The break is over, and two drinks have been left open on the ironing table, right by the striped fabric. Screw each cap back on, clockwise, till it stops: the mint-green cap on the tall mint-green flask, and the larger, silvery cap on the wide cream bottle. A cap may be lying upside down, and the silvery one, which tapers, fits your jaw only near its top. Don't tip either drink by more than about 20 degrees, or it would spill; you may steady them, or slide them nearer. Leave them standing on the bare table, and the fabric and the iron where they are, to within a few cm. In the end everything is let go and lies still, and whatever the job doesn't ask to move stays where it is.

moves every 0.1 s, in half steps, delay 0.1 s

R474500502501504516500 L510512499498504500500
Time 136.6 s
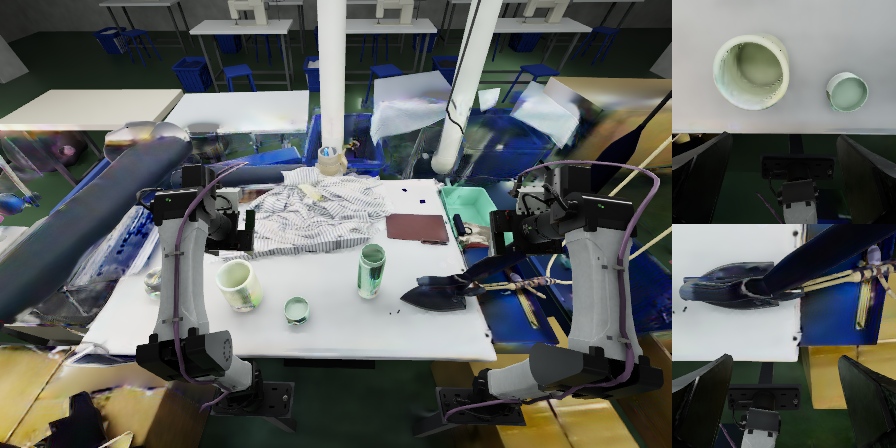C548 R607638352503587549600497499087 L434642355503590544600498497087

R446500504500506530500 L522524498496508500500
R393496503495510558500 L551560484486520501500
R345492502490510579500 L579582470480532502500
R312480491478510597500 L594604453480540504500
R297468480468510604500 L593614447483542507500
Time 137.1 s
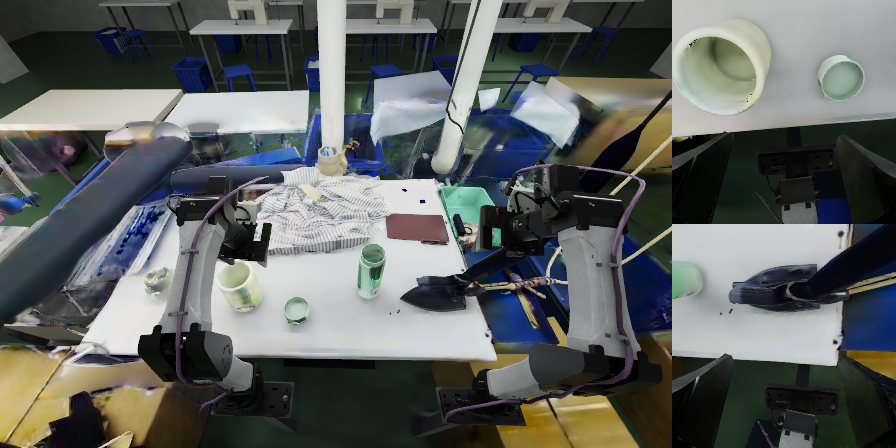C548 R593638354484586549598520495087 L444654352509594532599496484087

R293454473453508607500 L580628450493538507500
R294442471445506606500 L569638461501536508500
R298436472434502601500 L551638468509528507500
R301430474426498596500 L538634473514524505500
R317432479423492584500 L518598473512514505500
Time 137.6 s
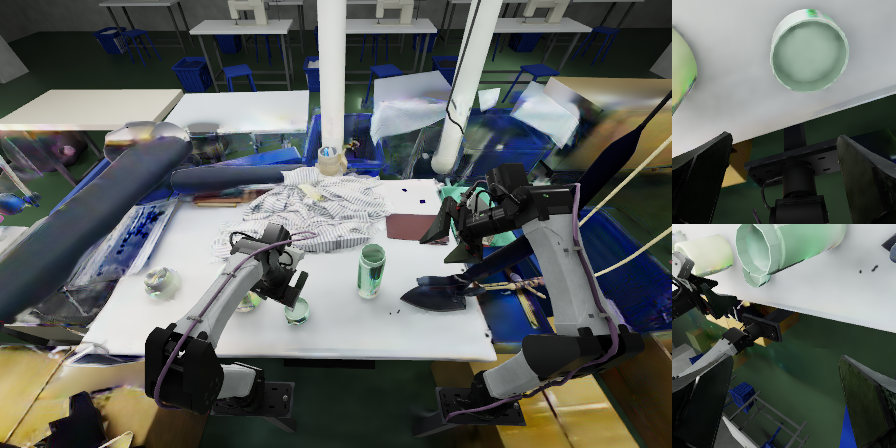C548 R556635351438574526571567480087 L459685337511598515590496457087

R333436481424488574500 L508564473506510504500
R379450482444488552500 L503524490508504503500
R417462481461490535500 L500504498506500500500
R457466487478494522500 L498496502506498500500
R477472490489496515500 L496494500
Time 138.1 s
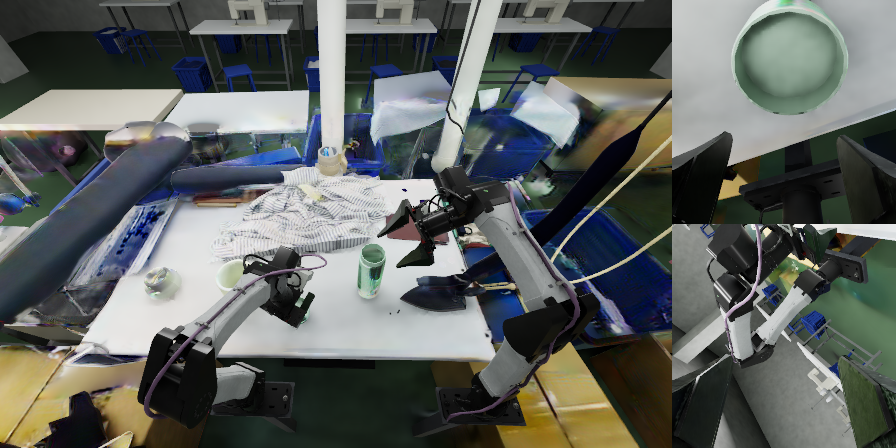C548 R530632348417555498551574456087 L461697333511598516587498451087

R487476493493496511500 L496494496
R491480493495496510500 L495494494
R491480493495496510500 L495496494
R491480493495496510500 L497500492
R493482493495498508500 L497502492
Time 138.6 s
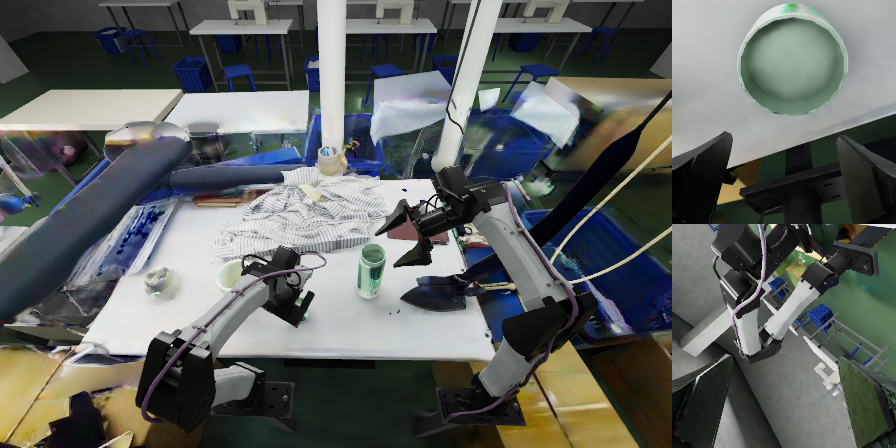C548 R529630348415553496548575455087 L461696334511598519587499452087

R494488496 L498502494
R496494496 L498500496
hold
hold
hold
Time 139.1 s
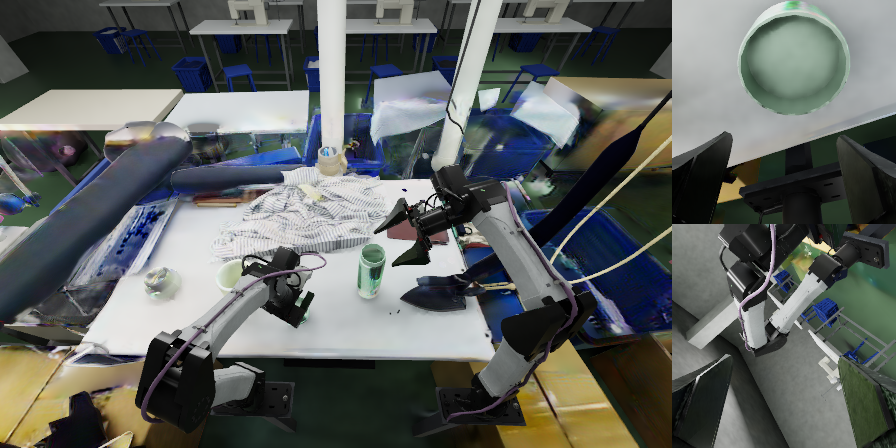C548 R528628347413550494546575454087 L461697333511598518588500452087

hold
hold
L506502500500500500500
L511504507502498498500
L519516518504498498500
L522526530506498498500
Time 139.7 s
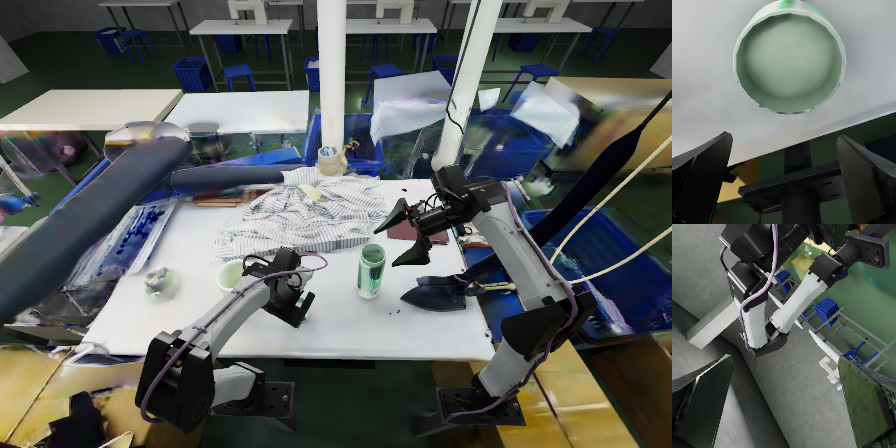C548 R528628347413550494546575453087 L461697333511598518587499452087

L525540538
L526550546
L528544552504498498500
L527536558504498498500
L526524552504498498500
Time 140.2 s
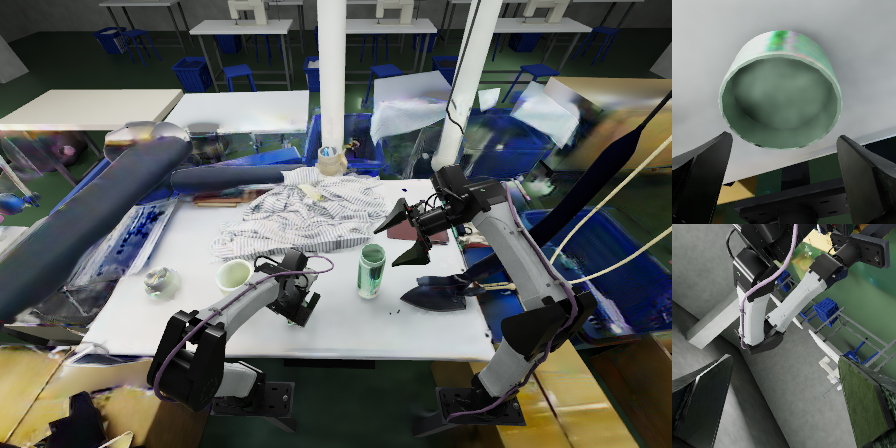C548 R528628347413550494546575453087 L464704336509598516587499451087

L524512548506500498500
L521498544508500497500
L517496537508500497500
L513496533508498497500
L512498529506498496500
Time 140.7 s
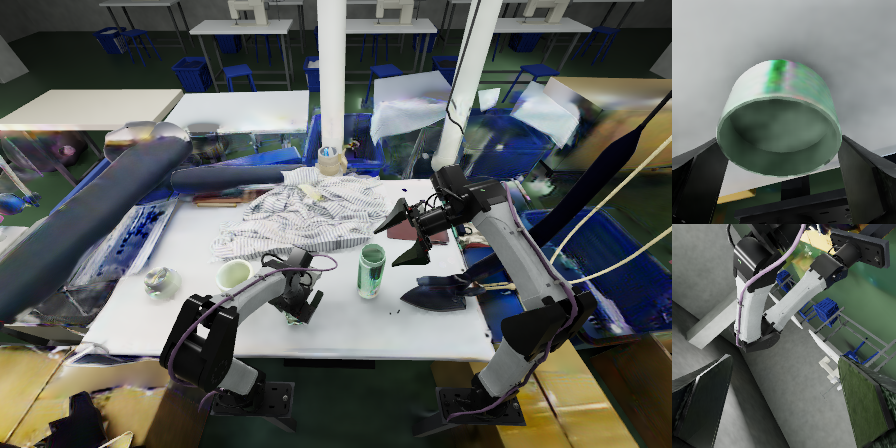C548 R528628347413550494546575453087 L466707339509599514587499451087

L512498529506498496500
L512498529506500496500
L510498525506500496500
L505498516
L501500508
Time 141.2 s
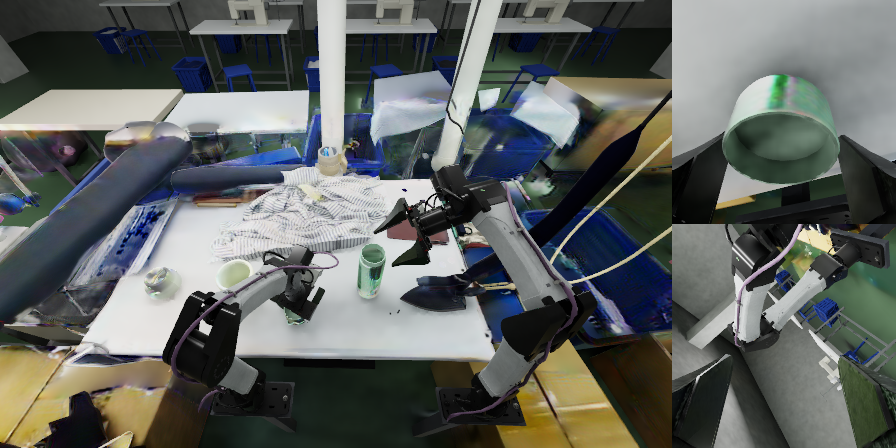C548 R528628347413550494546575453087 L467706342510598517587500451087

hold
hold
hold
hold
L500500498500500500460
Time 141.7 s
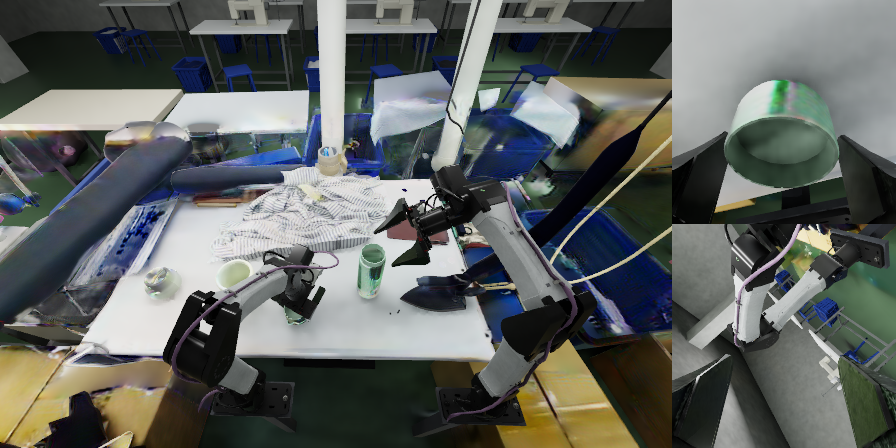C548 R528629347414550494546575453087 L468707343510598518587500451087

L500500498500500500460
L500500498500500500460
L500500498500500500460
L500500498498500500460
L499492492496498502490
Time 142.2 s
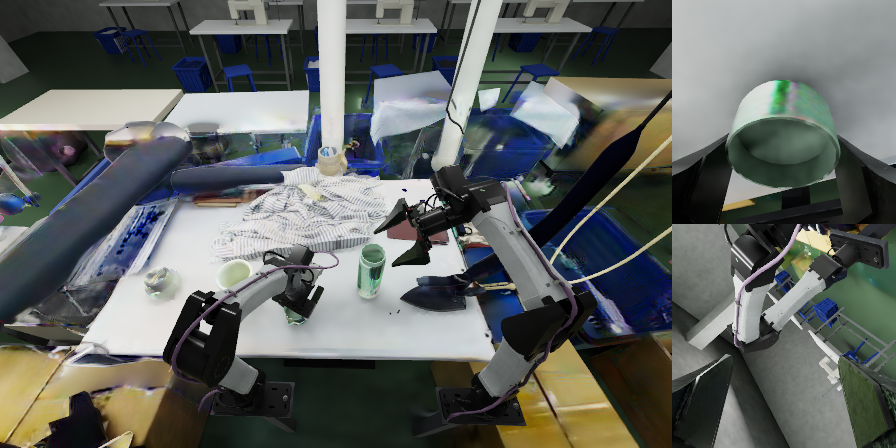C548 R528629347414550494547575453087 L468706343510598518587500451078

L495484486492498503490
L502456496498492498490
L508432501502484494490
L549406518526466472490
L584388533548450452490
L612374529558442428490
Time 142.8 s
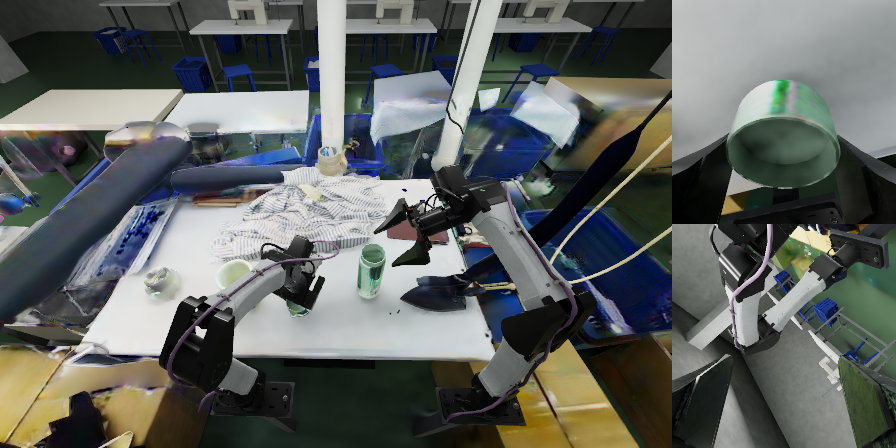C548 R528629347414550494547575453087 L472697346514595526591497459078

L626372532559440412490
L618374524552442402490
L613366521549446396490
L603344520547450387490
L595320522548452381490
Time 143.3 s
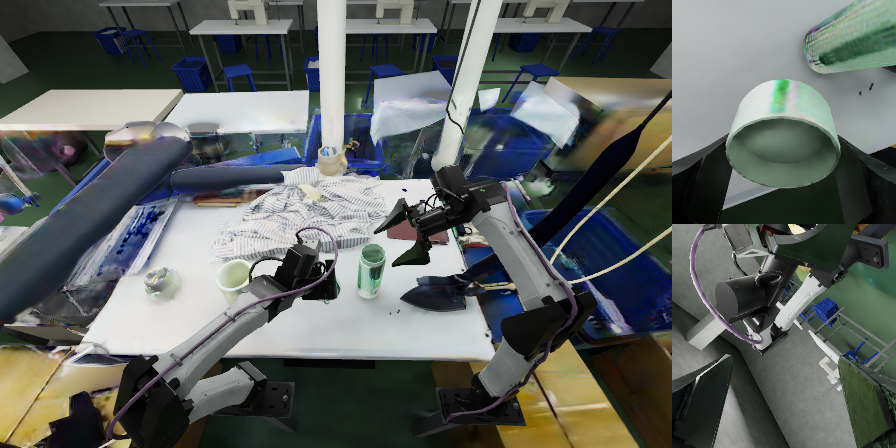C548 R528629347414550494547575453087 L496672347546560565587455481078

L577306516542454379490
L564298507538456377490
L543314495530464382490
L525330484521470389490
L509376483515480417490
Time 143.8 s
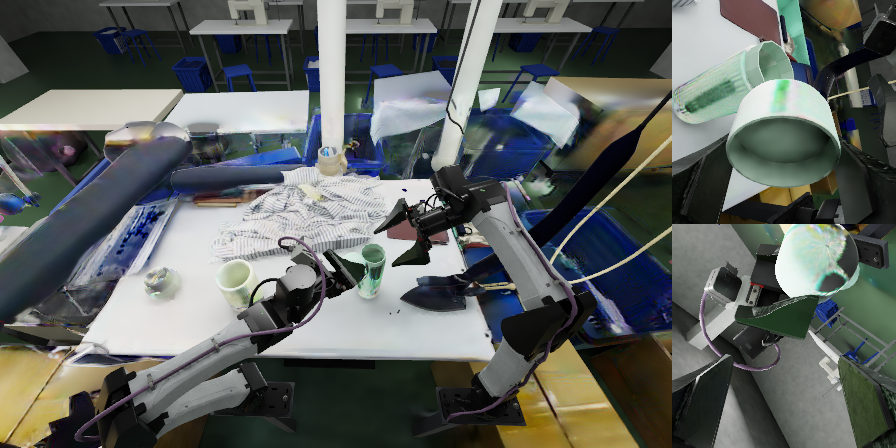C548 R528629347414550494547575453087 L510647345556517581553417482078

L501414482511490443490
L491446493507492464490
L488464497506494476490
L490472497505496482490
L490474497505496484490
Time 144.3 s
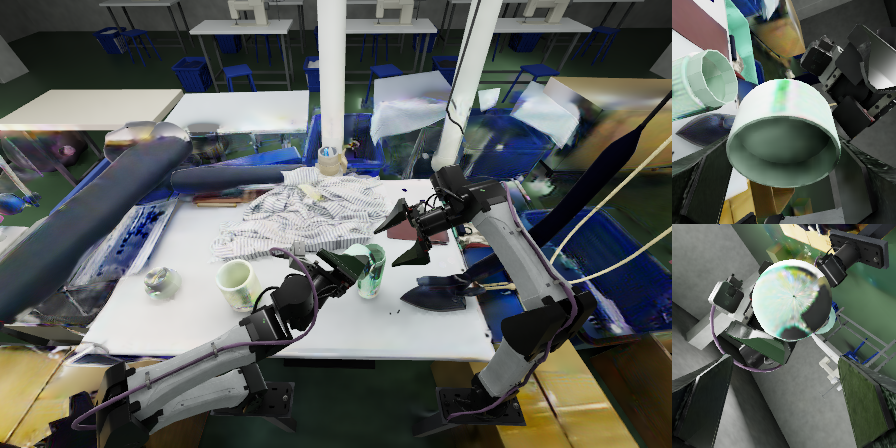C548 R528629347414550494547575453087 L513637343554501584532407481078

L490478495505498486490
L490478495505498486490
L492480495505498488490
L496486498503498492490
L500494500
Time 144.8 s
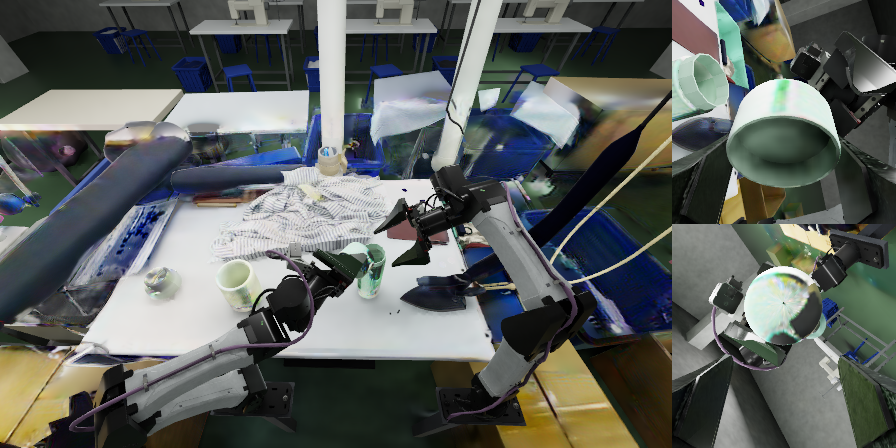C548 R528629347414550494547575453087 L511634342553497585527406480078

hold
hold
L500506500
L502506500
L502504500
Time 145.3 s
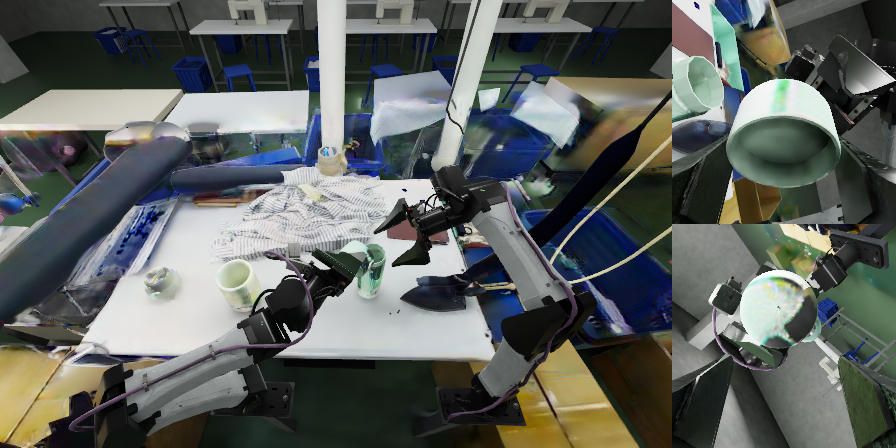C548 R528629347414550494547575453087 L511633342552496585526406479078

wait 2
R491496509509500507500
R484490519517502513500
R471492514523502518500
R461492507522502522500
R454498496517502517500
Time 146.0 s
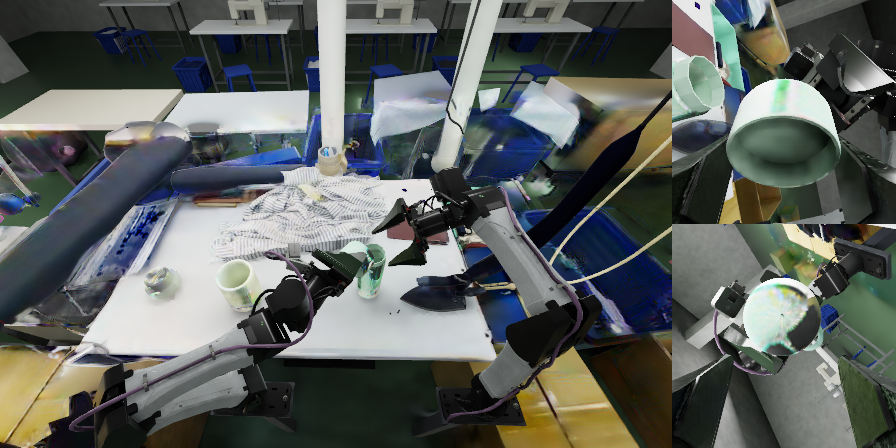C548 R526630348412547498544579457087 L511633342552496585526406479078

R450498494511502513500
R448502502507502509500
R447510508505504506500
R452518518504504502500
R458520523
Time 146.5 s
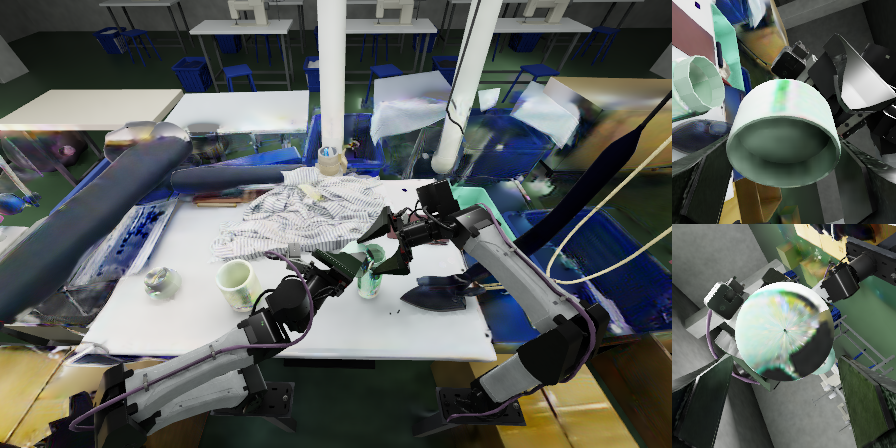C548 R516633344409542498540583461087 L511633342552496585526406479078

R468516522502504500500
R476522522500502500500
R484522521
R488522521
R488520521
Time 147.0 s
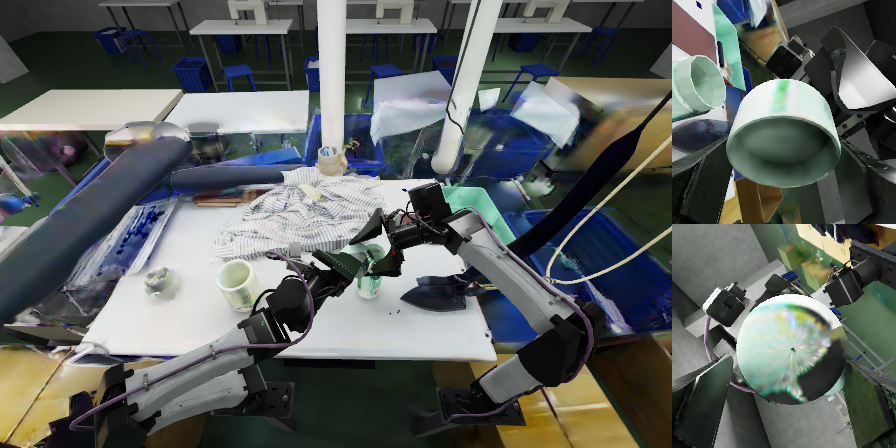C548 R512633344409541499539584462087 L511634342552496585526406480078

R488520519
R490520519
R490520519
R490518519
R493514513
R498506506
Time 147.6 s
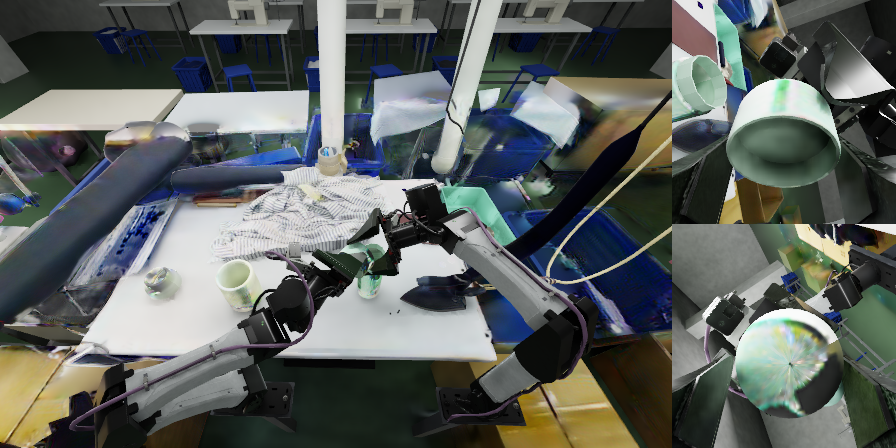C548 R511636346409542499539584461087 L511634342552497585527406480078

hold
hold
hold
hold
R502498498498500500460
R502498498498500500460
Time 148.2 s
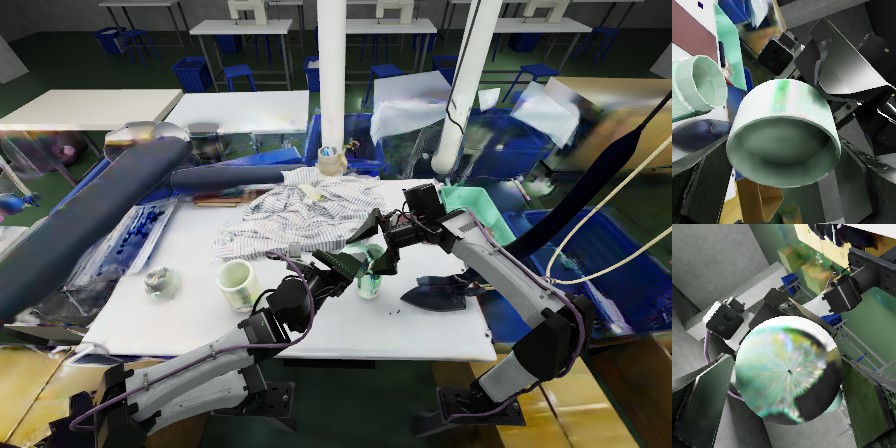C548 R511636347409542499539583461082 L511634343552496586527406480078

R500496498500500500460
R500496498500500500460
R500496498500500500460
L500500498500502500514
L500500498500502500511
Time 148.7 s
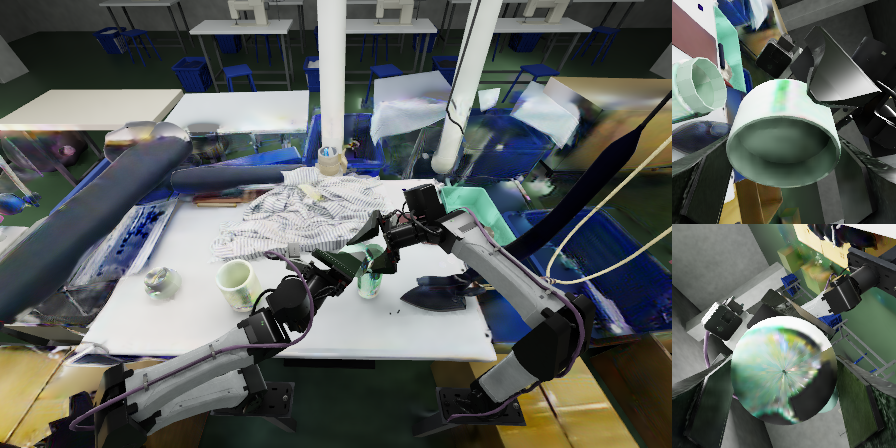C548 R511636347409542499539583461078 L511633343551496586526406480078

L500500498500502500510
hold
hold
hold
hold
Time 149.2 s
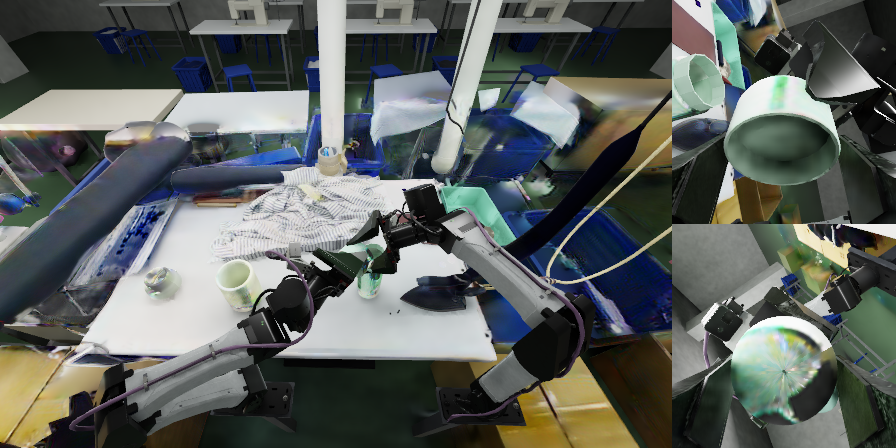C548 R511636347409542499539583461078 L512633342553496585526406480087

L490506497500496502500
L487510493498496504500
R506500498500498500490 L474504476500498504500
R512502499502494498490 L467498459502500504500
R529508512514490497490 L474506452513510507500
R544520530529486494490 L484514451523518512500
R560540549563474487490 L512540481538528521500
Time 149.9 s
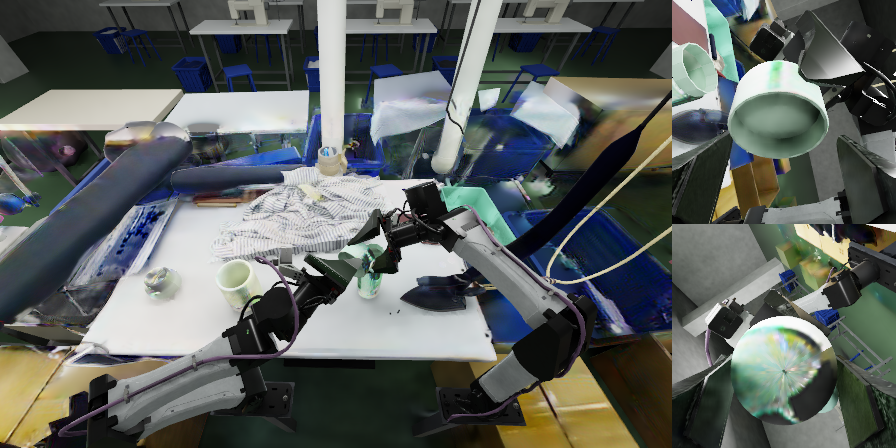C548 R512634346409542498540585465078 L507631335556493583524406476087

R568548554592460481490 L542556505552536528500
R567544545612448479490 L543578536561538537500
R567542541618442475490 L539592541567542541500
R567546540617438473490 L515590533573546540500
R567550541615434473490 L498582520579548540500
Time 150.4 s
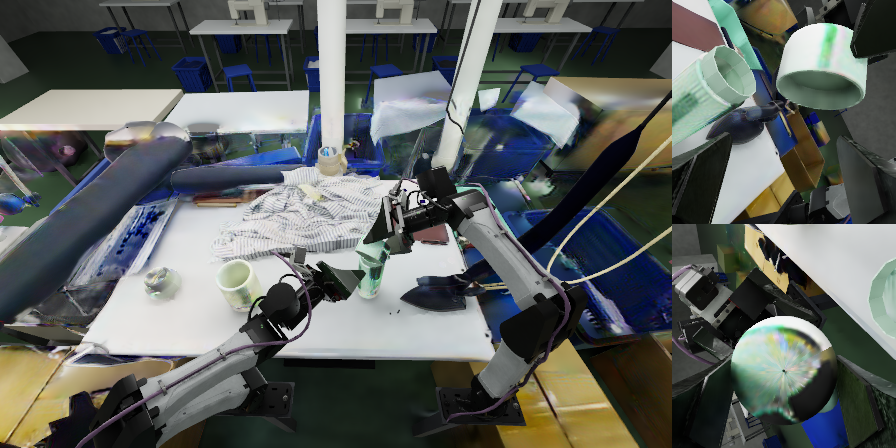C548 R522637357413550505549583524078 L511649343571492570539421453087

R565556541609430473490 L487574511585552539500
R563556539605426472490 L483576509589556541500
R557554537600422474490 L489586515587560541500
R553550534594420477490 L494590520587562541500
R546544532584424481490 L510590531586564533500
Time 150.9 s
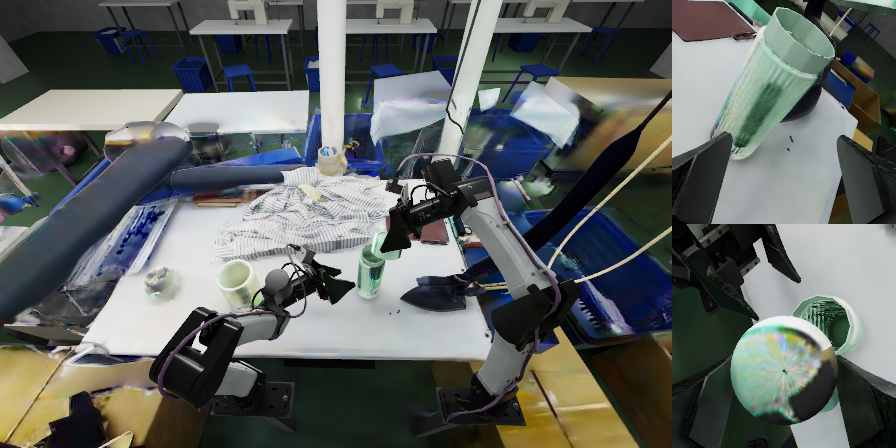C548 R531642363419558505534539585078 L506674354589497546539452421087

R542540529574430484490 L520584546586564525500
R530532523551450488490 L521598544577558516500
R523524518531468492490 L513612535565552513500
R517518511514482495490 L502598522544536508500
R513516507506490496490 L497576516528522504500
